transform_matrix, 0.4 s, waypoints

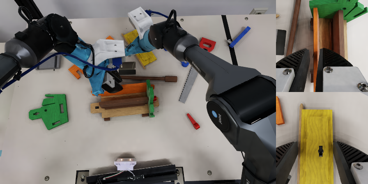R 504 -50 17, 45 25 -86, 48 -88 0, 59. L 330 21 73, -15 -49 -86, -97 -7 22, 17. Camera 105 -31 619, 34 -1 -94, -3 -100 0
right matrix: 0.749 0.484 0.452 0.504 0.417 -0.875 0.245 -0.050 0.514 0.005 -0.858 0.017; gripper: 0.059
left matrix: 0.169 -0.974 -0.154 0.330 -0.866 -0.072 -0.495 0.021 0.471 0.217 -0.855 0.073; gripper: 0.017

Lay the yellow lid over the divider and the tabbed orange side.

right matrix: 0.759 0.481 0.440 0.503 0.416 -0.877 0.240 -0.051 0.501 0.002 -0.865 0.055; gripper: 0.043
left matrix: 0.093 -0.996 0.010 0.296 -0.847 -0.085 -0.525 -0.004 0.523 0.041 -0.851 0.105; gripper: 0.016
